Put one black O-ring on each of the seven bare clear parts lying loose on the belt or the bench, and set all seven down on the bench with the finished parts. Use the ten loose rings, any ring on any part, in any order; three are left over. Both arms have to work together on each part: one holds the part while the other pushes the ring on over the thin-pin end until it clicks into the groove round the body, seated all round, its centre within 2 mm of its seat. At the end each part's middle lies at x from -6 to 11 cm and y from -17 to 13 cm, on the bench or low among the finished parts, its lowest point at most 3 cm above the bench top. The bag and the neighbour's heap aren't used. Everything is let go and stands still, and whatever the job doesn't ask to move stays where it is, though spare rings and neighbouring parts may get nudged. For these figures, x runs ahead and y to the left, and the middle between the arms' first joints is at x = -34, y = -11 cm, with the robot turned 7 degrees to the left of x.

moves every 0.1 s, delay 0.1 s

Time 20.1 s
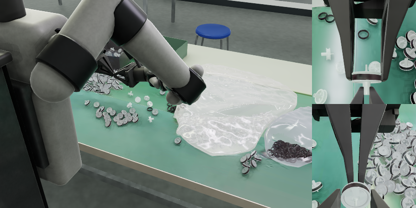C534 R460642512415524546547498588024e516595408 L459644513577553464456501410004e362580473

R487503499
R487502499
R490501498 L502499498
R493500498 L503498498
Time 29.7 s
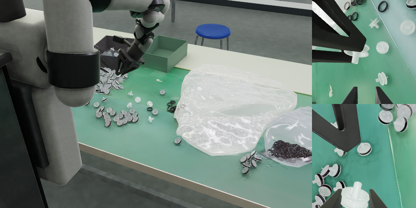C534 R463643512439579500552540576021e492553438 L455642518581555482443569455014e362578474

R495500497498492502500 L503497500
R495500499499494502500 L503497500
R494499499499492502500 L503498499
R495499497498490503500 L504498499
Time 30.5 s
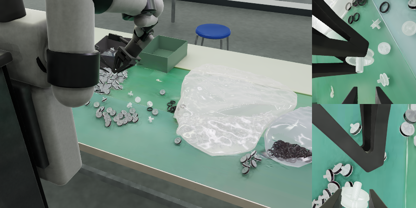C534 R459641512436576487535544583021e487556441 L455642518582555482444569455014e362578474

R502503498 L502498500
R503503498 L502499499
R503503498
R502502499
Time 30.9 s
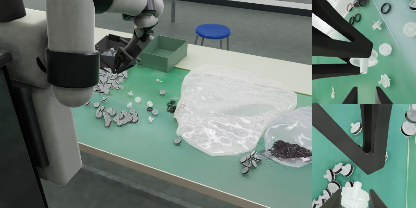C534 R459642512436576487535544583021e487556441 L456642517582554482444570455014e362578474

hold
hold
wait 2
L502498499
L503497497500501501500
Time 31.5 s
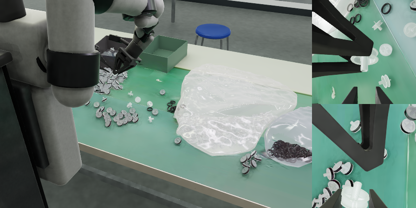C534 R460642511436576487535544582021e488556441 L456642517582554482445570455014e362578474

L506497494
L507499492501501501500
L507499493
L504499496
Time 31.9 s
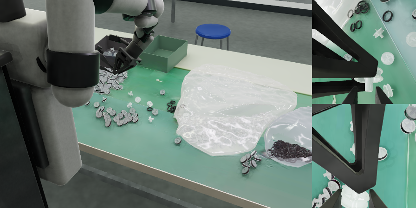C534 R460642511436576487535544582021e488556441 L459641514582554481444570456014e362578474

hold
hold
L499499500500501501486
L499500500500501501486
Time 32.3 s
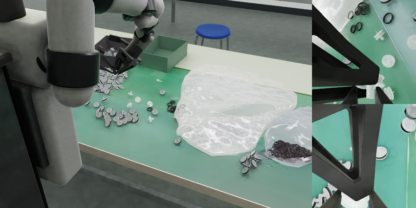C534 R460642511436576487535544582021e488556441 L460642513581555481443570456004e362578474

L500498502
L500498502
L500498501
R500499500500500500514 L500498501
R500500500500500500512
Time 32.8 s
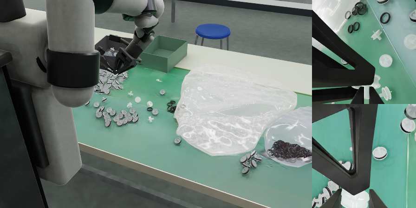C534 R460642511436576487535544582023e488556441 L460642513581555481443569457004e362578474

R500500500500500500508
hold
L499502499
hold
R505498499 L499501500
R509495498 L498501501
R521496494501500496500 L497500502496499499496
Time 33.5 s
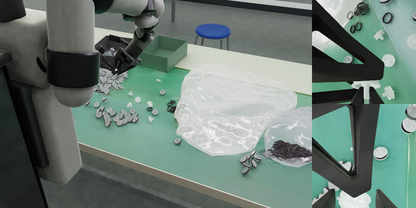C534 R460642511436576486535544582033e488556441 L460640514581555481443570457004e362578474

R531496491502499493500 L497500502493498498496
R536503490504499490500 L497503501490498497496
R538509490505499488500 L499504499489498496496
R527508492504499490500 L499505499491498498496
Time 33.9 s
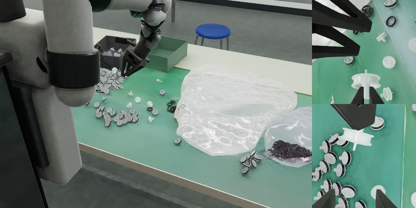C534 R471643507445582487538539584033e493552438 L458640515584550479447567448004e363579474

R525510492504498489500 L500505497491498498496
R527514492505498487500 L500504497488498496496
R528518490505498485500 L500507496486498496496
R528518491505498485500 L500509496486498496496
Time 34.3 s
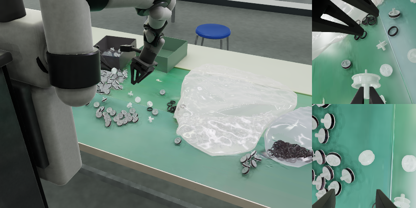C534 R481649502459591490541528587033e496550435 L458641515587542475452561436004e365583474

R522516493505497485500 L501507496487498496496
R520516493504498485500 L501506496486497496496
R516516495504498485500e502502499 L501505496486497496496
R513515497505497486500e501503500 L501505496487498496496
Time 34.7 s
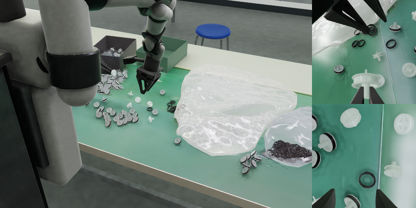C534 R490656499480598494543514589033e496549434 L458643515591532471459550424004e367587473

R504510498503498492500 L501505497492499498496
R505510497502499492500 L501504497492499498496
R503510500503499491500 L501502498491498497496
R499510499502498493500 L500503498491498498496
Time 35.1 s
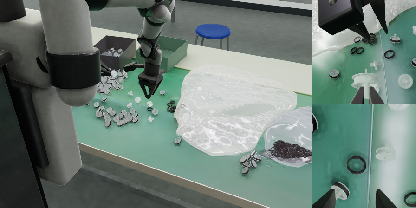C534 R494660498494600499543504590033e496550434 L458644514593523470463541417004e368591472

R497509499501498497500 L500505497492499499496
R500508500 L500504498493499499496
R501507500 L501504498493499499496
R500507500 L501504498494499499496
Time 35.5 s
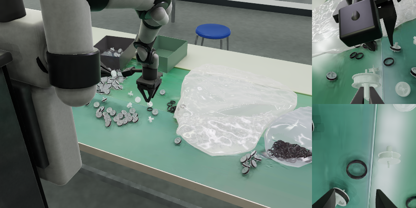C534 R493664497497600500541501591033e495551435 L458644514594517471466533412004e368593471

R500505501 L501503499495500499496
R499505501 L500503499494499499496
R500505502 L501503499492499499496
R500504502 L501503497494500499496
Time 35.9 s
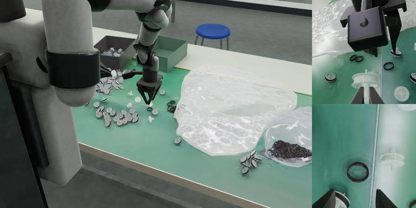C534 R493666497498600500542501591033e495553436 L457645514595512471469526409004e368594470

R499502502 L501502497497500500496
L501502498
L501502499
L501501498
L501501499
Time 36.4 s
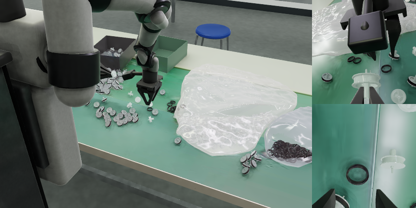C534 R493666497498600500542501591033e495554436 L458645514595511471469524408004e368595470

L501501498
hold
hold
hold
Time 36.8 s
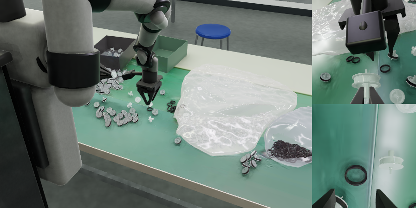C534 R493666498498600500541501591033e495554436 L458645514595512471469524408004e368595470

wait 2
R500503500
R499507499
R498513499
R497518499
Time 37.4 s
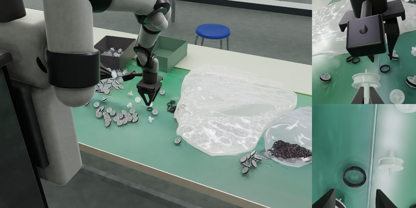C534 R493669498499600500541500591033e495556436 L458645514595512471469524408004e368595470

R497517499
R497513499
R498508499
R500505500
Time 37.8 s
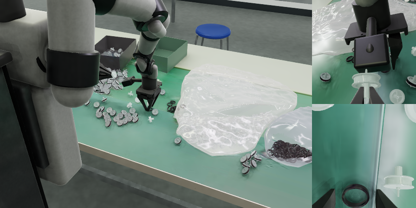C534 R493674497498600500541501591033e494560437 L458645514595512471469524408004e368595470

R500502500500500500483
R500501500500500500483
R499501499500500500491
R499501499500500500493
